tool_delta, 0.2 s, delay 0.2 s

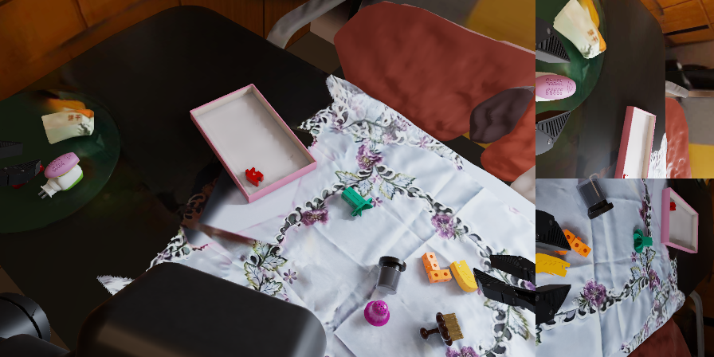R 410 792 319, -44 61 66, 83 -1 56, 41. L -482 728 530, 55 53 65, 76 0 -65, 58. Camera 876, 0 83 55, 100 0 0

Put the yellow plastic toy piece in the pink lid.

R496499499500500500501 L500500500500500500502
